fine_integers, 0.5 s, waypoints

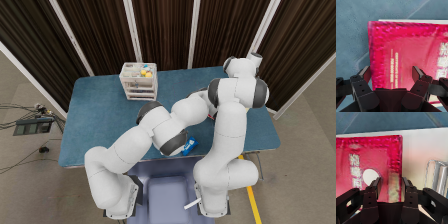R 560 -469 62, -20 16 -97, 76 -60 -26, 36. L 421 -359 54, 11 -8 -99, 78 -61 14, 70. Camera -164 -34 1118, 51 1 -86, -2 -100 -2
55951,-46947,6216,-26121,-12623,1600,3569,42112,-35928,5409,27131,13222,907,7002

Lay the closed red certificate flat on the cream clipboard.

55012,-47855,5774,-25965,-12602,1773,3586,42289,-37772,5250,26957,13148,1015,7023
